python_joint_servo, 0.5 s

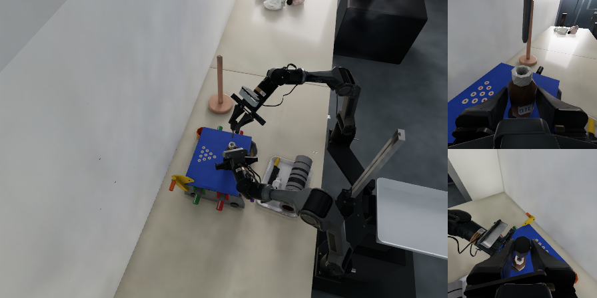R joints 19 103 -106 39 49 -47, 444 -24 354, 51 68 -53, 80 -60 0, 25. L joints -21 114 -74 81 -41 -60, 446 -4 194, 43 -83 -36, -89 -46 1, 43. Camera 316 639 1234, 13 -52 -84, -97 -25 0
right.servo_j([0.329, 1.800, -1.843, 0.687, 0.861, -0.826])
right.gripper.move(0.025)
left.servo_j([-0.363, 1.983, -1.291, 1.417, -0.716, -1.040])
left.gripper.move(0.043)

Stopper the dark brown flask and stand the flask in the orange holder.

right.servo_j([0.330, 1.776, -1.765, 0.721, 0.817, -0.876])
right.gripper.move(0.000)
left.servo_j([-0.390, 2.019, -1.298, 1.361, -0.740, -0.973])
left.gripper.move(0.000)
